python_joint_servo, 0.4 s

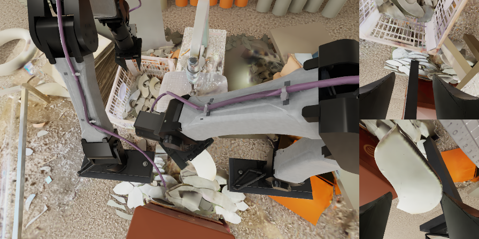R joints 80 95 52 -49 7 35, 43 -7 523, 12 -5 -99, 70 -71 12, 68. L joints 6 127 89 -47 0 -2, 391 271 485, 8 1 -100, 15 -99 0, 52. Camera -75 0 1073, 38 9 -92, 9 -99 -5
right.servo_j([1.388, 1.661, 0.908, -0.851, 0.129, 0.608])
right.gripper.move(0.068)
left.servo_j([0.108, 2.221, 1.548, -0.820, -0.007, -0.039])
left.gripper.move(0.052)

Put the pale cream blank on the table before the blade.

right.servo_j([1.158, 1.906, 1.308, -1.069, 0.042, -0.193])
right.gripper.move(0.062)
left.gripper.move(0.051)
